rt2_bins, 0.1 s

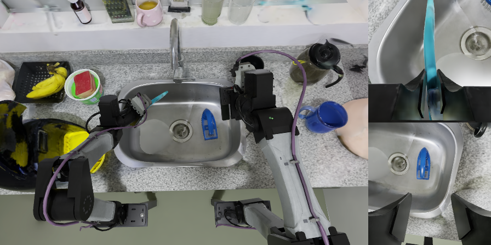R 341 -185 377, 63 10 -77, 17 -99 0, 66. L 403 155 206, 63 -52 -57, -73 -65 -21, 17. Camera 78 -20 1001, 32 0 -95, -2 -100 -1

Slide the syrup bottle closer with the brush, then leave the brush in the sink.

0 128 128 128 128 128 128 60 127 124 118 124 131 128 255
